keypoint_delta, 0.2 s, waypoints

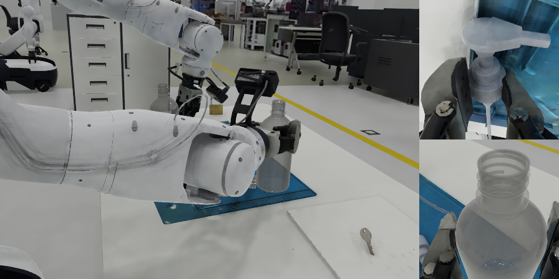R 132 238 657, 52 11 85, 86 -1 -52, 69. L -74 334 980, -22 98 1, 53 13 -84, 30. Camera 355, 0 36 93, 100 0 0

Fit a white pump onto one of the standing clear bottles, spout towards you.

R499501499536499479467500521 L500501500484495526515503476
